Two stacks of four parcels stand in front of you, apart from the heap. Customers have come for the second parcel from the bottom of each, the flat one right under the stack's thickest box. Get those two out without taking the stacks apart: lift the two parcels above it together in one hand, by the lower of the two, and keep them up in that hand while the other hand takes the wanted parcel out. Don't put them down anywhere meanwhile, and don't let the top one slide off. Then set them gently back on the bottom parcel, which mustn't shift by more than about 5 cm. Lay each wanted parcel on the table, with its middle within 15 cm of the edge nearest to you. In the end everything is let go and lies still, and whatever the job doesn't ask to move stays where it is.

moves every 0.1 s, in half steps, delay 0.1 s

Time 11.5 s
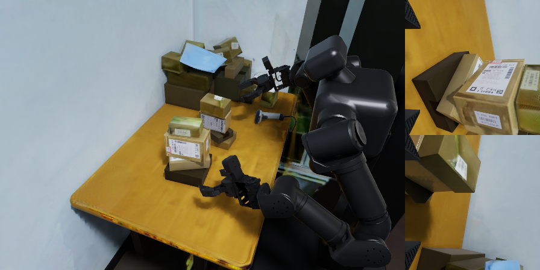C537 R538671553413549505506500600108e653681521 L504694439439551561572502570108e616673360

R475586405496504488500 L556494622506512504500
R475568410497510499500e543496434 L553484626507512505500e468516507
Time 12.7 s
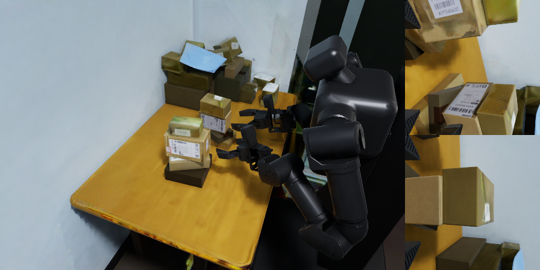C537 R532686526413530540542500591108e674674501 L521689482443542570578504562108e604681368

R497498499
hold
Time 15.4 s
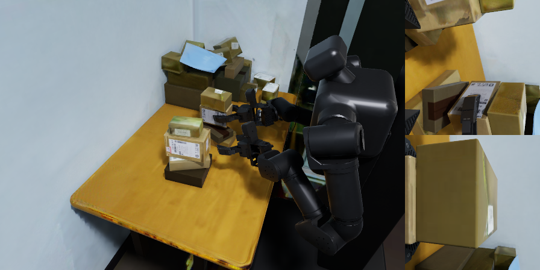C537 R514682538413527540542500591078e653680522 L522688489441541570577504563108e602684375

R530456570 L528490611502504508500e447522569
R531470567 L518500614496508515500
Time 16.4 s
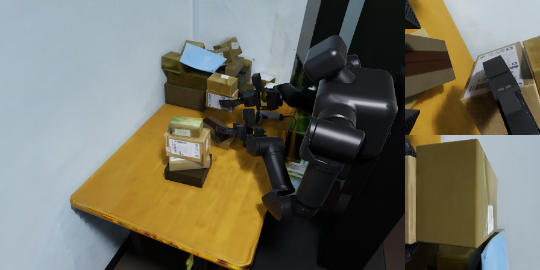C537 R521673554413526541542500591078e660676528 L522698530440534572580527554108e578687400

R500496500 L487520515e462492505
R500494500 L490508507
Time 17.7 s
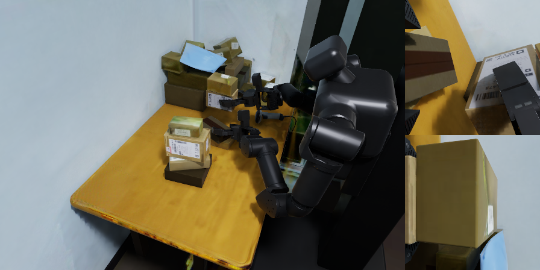C537 R521673554412526541542500591077e660676528 L518701532440534572580522556108e573686401

L488532495513490480500e501500493
L487530497513490485500
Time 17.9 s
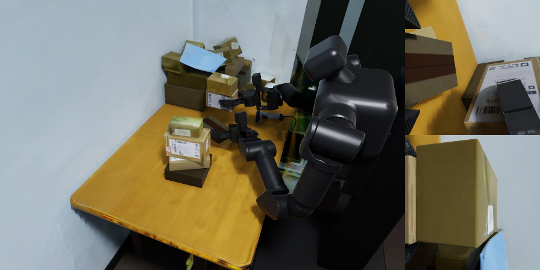C537 R521672554412526541542500591077e660676528 L516703532440534573579512559108e574687400

L496526500511492486500
L499524498507494488500
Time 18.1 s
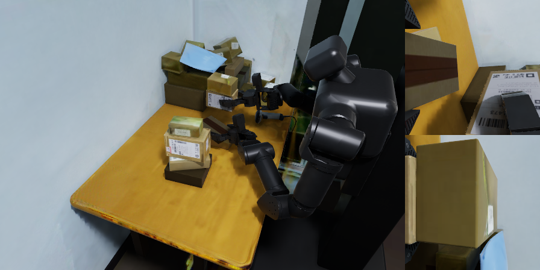C537 R521672554412526541542500591077e660676528 L516706532440534572578505562108e575687400

L499510498505498493477e483496493
L501504497502500499477e469494486
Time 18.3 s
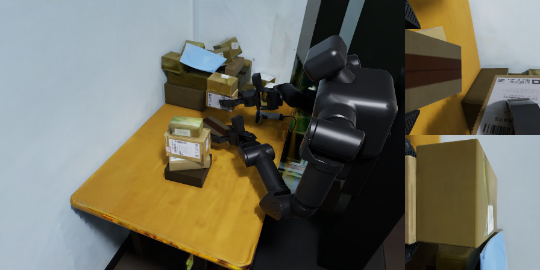C537 R521672554412526541542500591077e660676528 L516708532440534572577500564106e576687400

L496498497499500503481
L503498501500500500488
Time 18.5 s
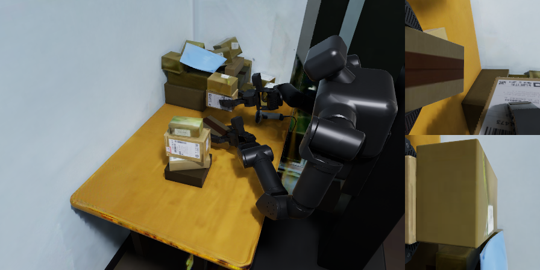C537 R521672554412526541542500591077e660676528 L515708531440534572577500564098e573686399

L500500500500500500488
L500498500500500500488
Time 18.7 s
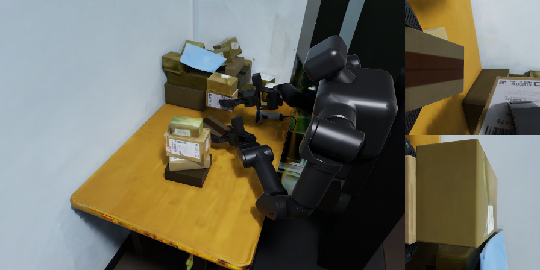C537 R521672554412526541542500591077e660676528 L516708531440534572577500564097e573686399

hold
hold
hold
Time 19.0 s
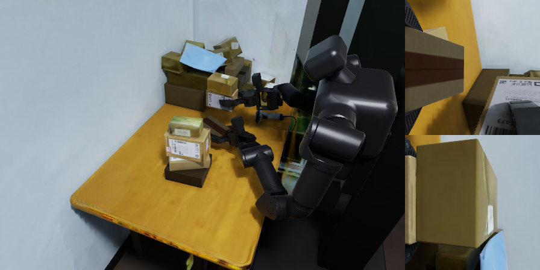C537 R521672554412526541542500591077e660676528 L516708531440535572577500564097e573686399

L503486496
L505472493
L512464474501502502490
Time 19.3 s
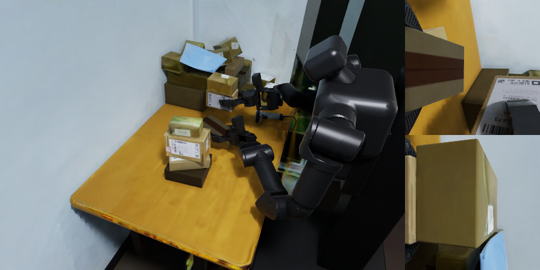C537 R521672554412526541542500591077e660676528 L516706531440535572577500564097e573686398

L518464455500506500490e482494446
L529474423500510500490e485488407
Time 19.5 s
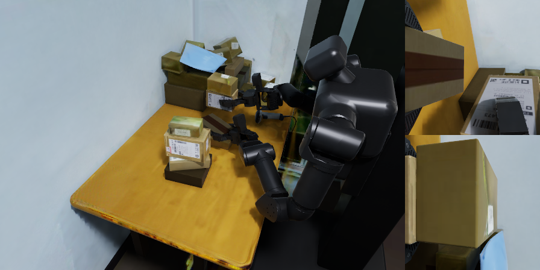C537 R521672554412526541542500591077e660676528 L518703528441535573578500563097e572686394

L537476404501514502490
R497504495 L546486390500516500490
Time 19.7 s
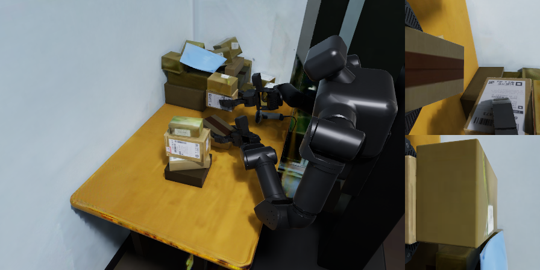C537 R521672554412526541542500591077e660676528 L521700519444535575580501560097e570684384

R494508487 L544482385500516500490
R487520469 L544482385500516500490
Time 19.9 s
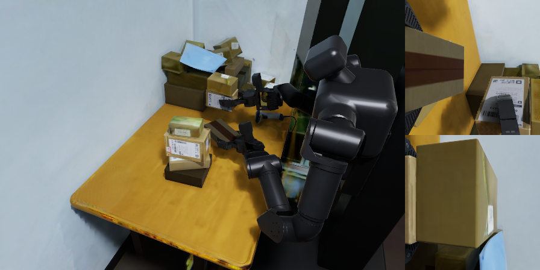C537 R521673554412526541542500591077e660677528 L525699508449535578584501555097e571680370

R481524456 L543482388501516502490
R473536440 L538492405500514500490e515424395
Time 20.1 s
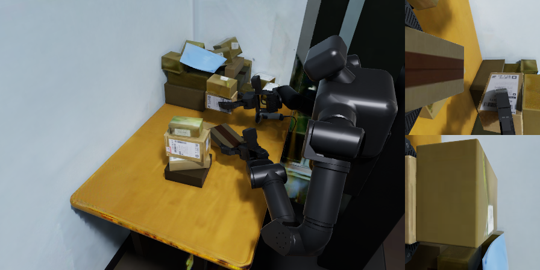C537 R520675551413526541542499591077e659677527 L530697496453534582587501550097e571673357

R469544433 L533500421499510498490e516430419
R473558435 L532516415500510500490
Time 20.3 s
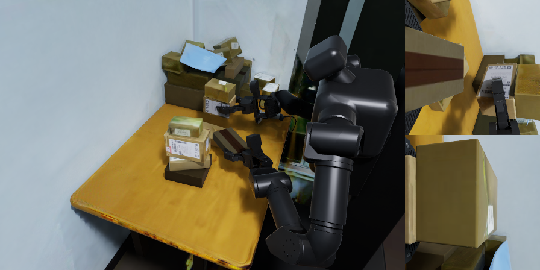C537 R517678545413525541543499590077e657679525 L533696487457534584589501545097e571665346

R475568445 L535532404500514500490
R484572463 L540548391496514497490
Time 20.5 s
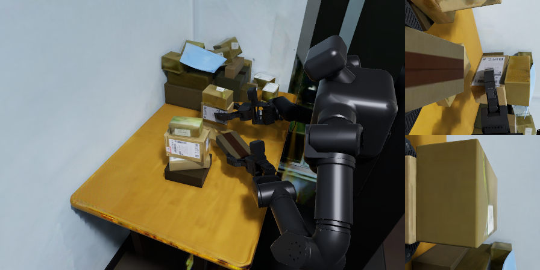C537 R515684539412525541542500591077e655680522 L537697478461533586591500541097e571656339

R490570476 L540550387497514499490
R495556489 L542552395497514499490
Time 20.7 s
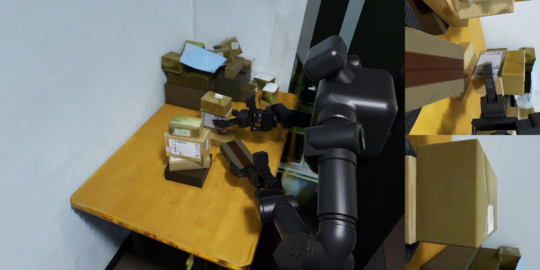C537 R513691536412525541542500591077e655680520 L540700467465533588593500537098e569646333

R498548492 L538554401495514498490
R500532496e499498512 L526558431496510500490
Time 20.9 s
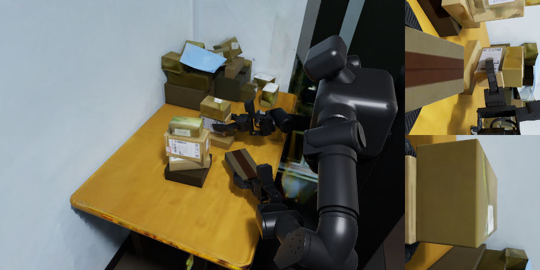C537 R513696535412525541542500591077e655680520 L544705457470533589595500532098e567639330

R501526497e499496516 L515566459e533524499
R497516499 L507552483
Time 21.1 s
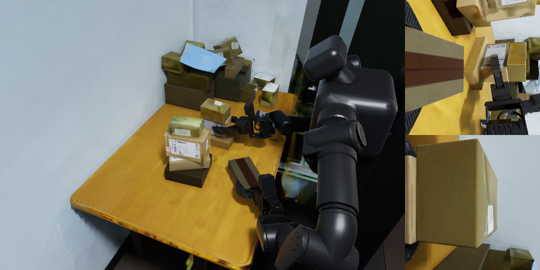C537 R513699535412526541542500591077e655680520 L547711451472534590596501529098e567637329

R497510499 L500538491
R497506499 L499522498
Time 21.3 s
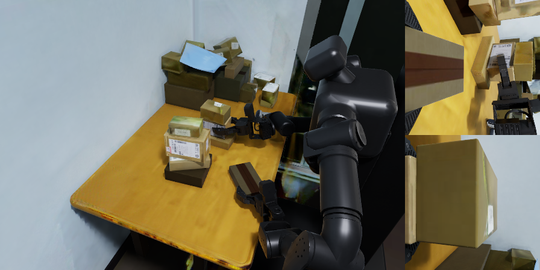C537 R513700535412526541542500591077e655680521 L547716450472534590596501529098e571641330

L499516498
L500508500
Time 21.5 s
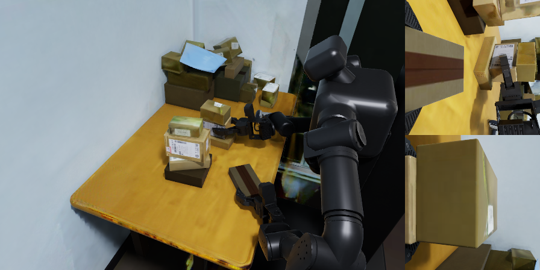C537 R513701535412526541542500591077e655680521 L547718450472534590596501529098e573643330

Re498498510
Re498498510
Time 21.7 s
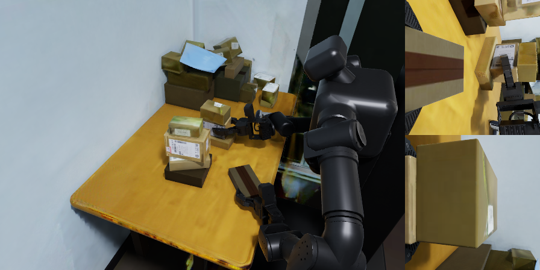C537 R513701535412526541542500591077e654680522 L547719449472534590596501530098e573643330

hold
hold
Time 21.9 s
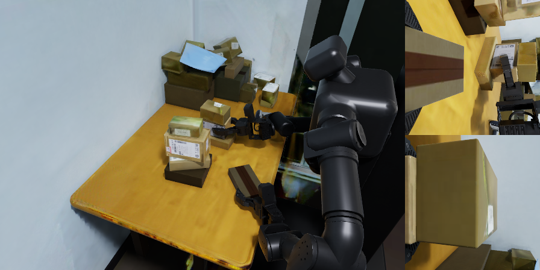C537 R513701535412526541542500591077e654680522 L547719450472534590596501529098e573644330

hold
hold
R502500499500500500531 L500498500500502500514
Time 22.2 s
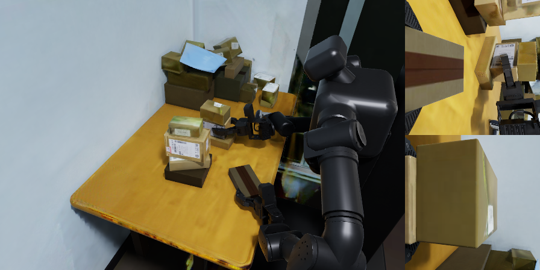C537 R513701535412526541542500591077e654680522 L547719450472534590596501529098e573644330

R504500498500500500532 L500498500500502500511
R511498495500500500526 L498490501503500501509
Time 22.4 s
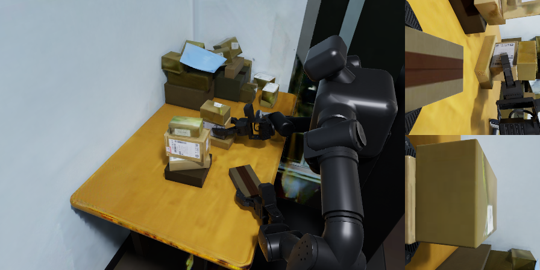C537 R513701535412526541542500591089e654680523 L547719450473534590596501529101e573644330

R518498491500500500512 L500482500505500502505
R542494481 L499458498511500504500
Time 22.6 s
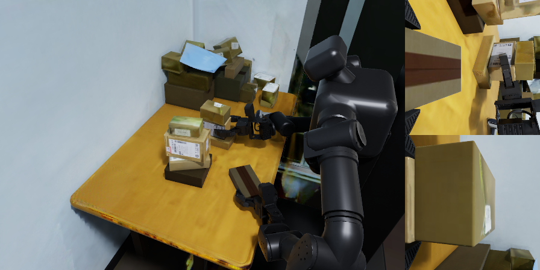C537 R514700534412525541542500591107e655680523 L547717450473533591596501528107e573643330

R560490473 L499440498515498504500
R579484457498496496500 L489418505521492507500
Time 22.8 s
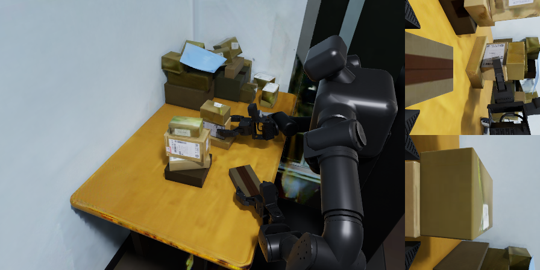C537 R518698533412525541542500591108e659678523 L547712450472528592596501529108e572642330

R590478447498496496500 L482404509525484510500
R563472433499486494500 L454420516514470506500
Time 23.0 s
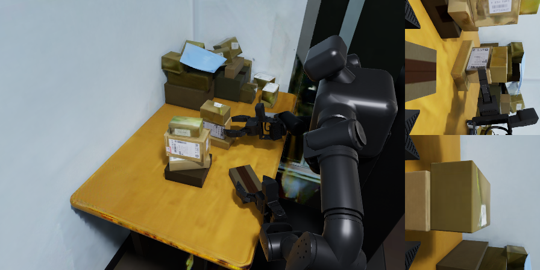C537 R526695528412525540541500591108e665676523 L546703451467519593594501533108e572641329

R530468421496474493500 L433444522501460502500
R508468440498478496500 L418448529494456496500
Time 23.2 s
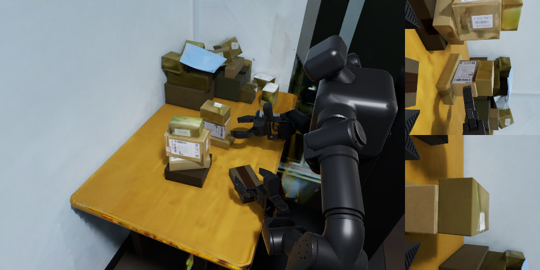C537 R531692521410527534535500594108e671673525 L539696452455516588589502545108e572640329

R501480457498486496500e503498501 L410450531489452492500e523528506
R500494478498492496500e501502493 L407448533488450490500e538558519
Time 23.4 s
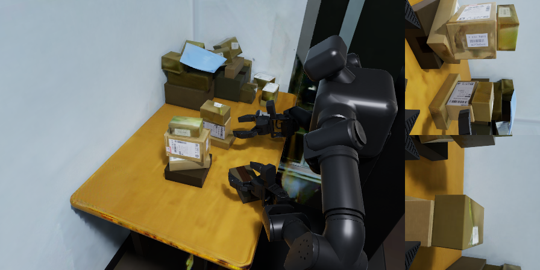C537 R531689516408528528529500596108e671671527 L530693454441521578580502560108e573642330

R499498494 L403446530490450489500
R503504501 L409442536493452490500
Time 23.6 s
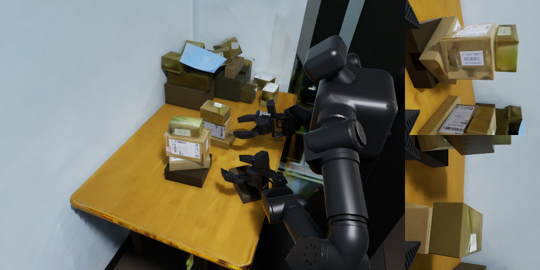C537 R531688514408529525527500596108e671672526 L520690457428529564567502574108e577650333

R502504499 L413440541493450490500
R502506499 L443442546496458493500
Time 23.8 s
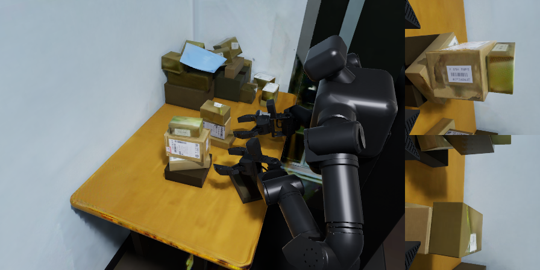C537 R531688514408529525527500596108e671672526 L513687459421533552556503583108e580659338

R502504499 L464440549502464499500
L493464539501478502500
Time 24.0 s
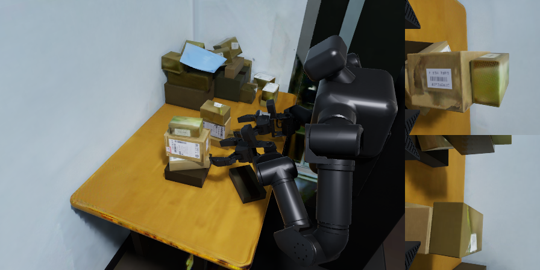C537 R531688514408529525527500596108e671672526 L505680463413537533537504593108e580676357

R503504501 L514480533501490502500
R503504501 L514494515e519516533
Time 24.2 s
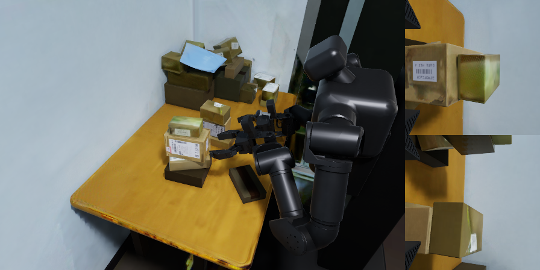C537 R531688514408529525527500596108e671672526 L505677467411537527531503595108e580682368

R502504499 L506498508e516508514
hold
